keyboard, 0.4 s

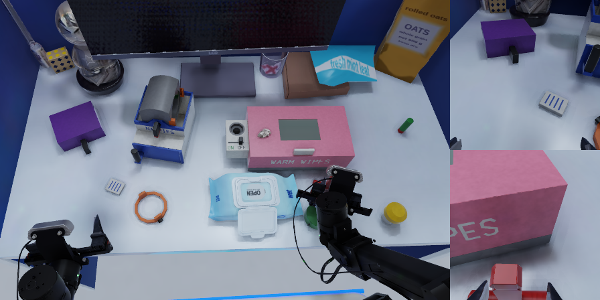R 292 804 330, 25 47 84, 96 0 -29, 42. L -307 748 208, -10 32 94, 99 -7 13, 88. Camera 851, 2 89 46, 100 -2 0

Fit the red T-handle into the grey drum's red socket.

R> x40
